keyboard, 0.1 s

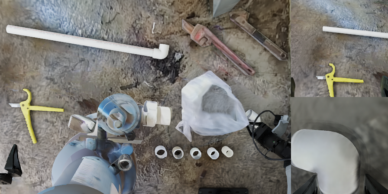R 452 1032 -221, -33 89 30, 70 45 -55, 52. L -386 754 -217, 2 55 84, 100 -2 -1, 98. Camera 1060, 4 99 -10, 100 -4 0

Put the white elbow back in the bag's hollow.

R> f1 x2
